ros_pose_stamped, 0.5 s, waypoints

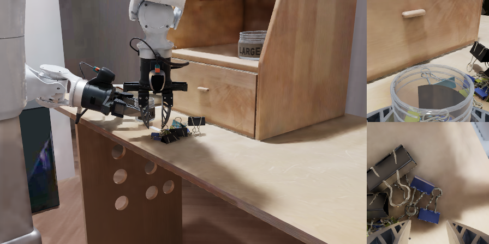R 348 -20 23, 1 0 -100, -85 53 0, 29. L 381 73 35, 69 -68 -26, -70 -71 0, 50. Camera -197 -792 323, 61 74 -29, 77 -64 -1
right_pose: {position: {x: 0.3478, y: -0.0195, z: 0.0229}, orientation: {x: -0.484, y: 0.875, z: 0.000, w: 0.003}}
right_gripper: {position: 0.0290}
left_pose: {position: {x: 0.3810, y: 0.0729, z: 0.0350}, orientation: {x: 0.733, y: -0.301, z: 0.563, w: 0.233}}
left_gripper: {position: 0.0497}

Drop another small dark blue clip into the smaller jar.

right_pose: {position: {x: 0.3485, y: -0.0204, z: 0.0130}, orientation: {x: -0.483, y: 0.875, z: -0.002, w: 0.003}}
right_gripper: {position: 0.0296}
left_pose: {position: {x: 0.3810, y: 0.0730, z: 0.0352}, orientation: {x: 0.733, y: -0.302, z: 0.564, w: 0.233}}
left_gripper: {position: 0.0088}
